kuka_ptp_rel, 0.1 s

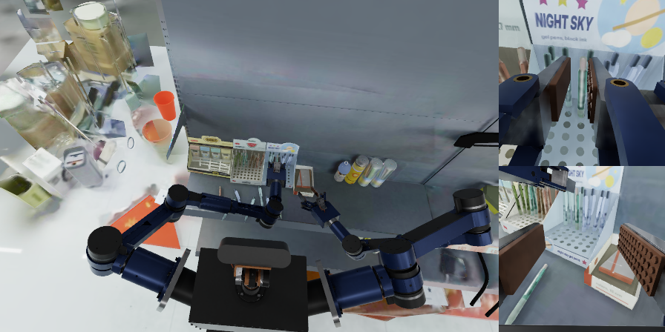R joints -45 22 -141 -44 59 116, 416 -216 148, 83 49 -26, 50 -87 -1, 59. L joints 8 111 -53 -13 79 -109, 573 -85 144, 92 -4 -40, -3 -100 4, 14. Camera -187 9 1272, 54 2 -84, 8 -100 2

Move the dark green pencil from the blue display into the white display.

R: GRIP(60.0)
L: PTP_REL {A1 -0.01, A2 -0.06, A3 -0.10, A4 -0.02, A5 0.01, A6 0.03}
L: GRIP(12.9)
